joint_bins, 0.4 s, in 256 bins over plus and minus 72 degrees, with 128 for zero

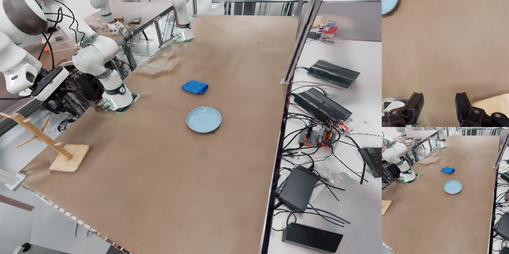R joints -11 -29 -46 -131 -10 101 -42, 332 212 314, -23 7 -97, 97 -7 -23, 45. Camera 588 880 734, -55 -35 -76, -41 91 -11

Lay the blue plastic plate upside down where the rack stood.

131 132 129 122 135 136 134 187
